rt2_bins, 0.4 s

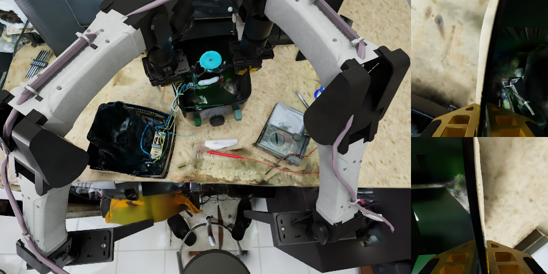R 428 -171 122, 2 0 -100, 6 -100 0, 5. L 407 30 128, 18 -7 -98, 18 -98 10, 4. Camera 75 -26 611, 32 -4 -95, -8 -100 1

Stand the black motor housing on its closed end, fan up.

0 128 128 124 127 131 128 255 129 129 124 129 130 128 255
